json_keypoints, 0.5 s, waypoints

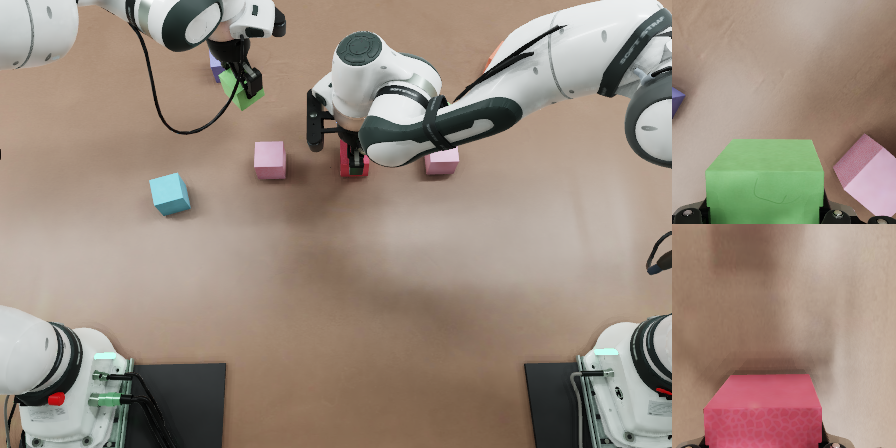R 427 -10 33, 0 1 -100, 100 1 0, 59. L 533 218 152, 0 0 -100, -76 -65 0, 59. Camera -98 24 1029, 35 1 -94, -1 -100 -1
{"right": {"points": [427.1, -10.9, 152.9, 387.3, -10.6, 33.1, 465.9, -9.7, 32.8]}, "left": {"points": [533.0, 218.4, 272.1, 503.0, 192.9, 152.1, 562.7, 243.9, 152.1]}}

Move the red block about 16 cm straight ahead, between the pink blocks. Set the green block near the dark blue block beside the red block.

{"right": {"points": [425.5, -13.5, 154.0, 370.9, -14.4, 34.0, 480.1, -13.1, 34.0]}, "left": {"points": [533.0, 218.2, 272.1, 518.2, 205.8, 152.1, 547.6, 231.0, 152.1]}}
